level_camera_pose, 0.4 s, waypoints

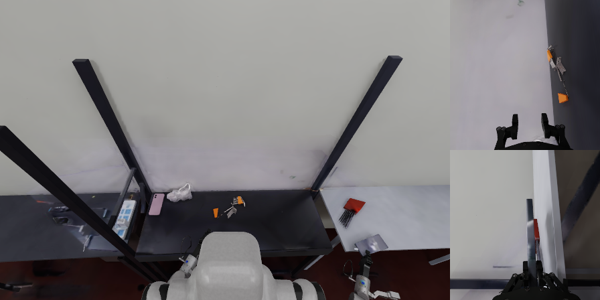R 762 1138 323, 54 -1 84, 1 100 0, 13. L -86 1065 401, 49 0 87, 0 100 0, 37. Camera 1174, 0 72 69, 100 0 0
R690784331554499584501600500013 L478766350549500587500600500037

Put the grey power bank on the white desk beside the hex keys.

R691794331555500583500600500032 L478766350549500587500600500038
